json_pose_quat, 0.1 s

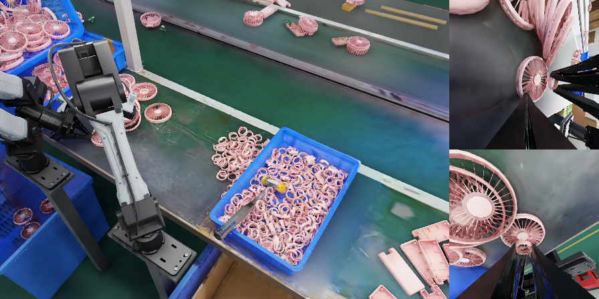R 202 149 51, -9 9 -99, -77 -64 1, 25. L 162 187 21, 50 -52 -69, 23 -69 68, 0. Camera -215 -559 775, 55 36 -75, 55 -84 0
{"right": {"position": [0.202, 0.149, 0.051], "rotation": [0.022, -0.904, 0.423, 0.058], "gripper": 0.025}, "left": {"position": [0.162, 0.187, 0.021], "rotation": [0.335, 0.898, 0.203, 0.201], "gripper": 0.000}}

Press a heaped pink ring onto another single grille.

{"right": {"position": [0.203, 0.150, 0.044], "rotation": [0.022, -0.904, 0.424, 0.055], "gripper": 0.014}, "left": {"position": [0.159, 0.191, 0.014], "rotation": [0.316, 0.905, 0.208, 0.195]}}
